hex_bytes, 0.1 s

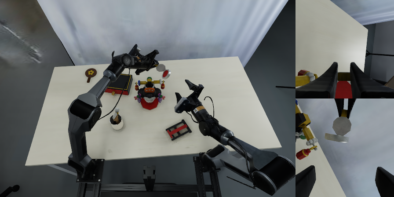R 159 660 462, -36 13 92, 46 -84 30, 76. L 30 646 612, 64 60 49, 61 -78 15, 14. Camera 934, -1 85 53, 100 1 0

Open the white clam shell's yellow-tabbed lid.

8008008008008008003CA8947A37D982F83F871FFF
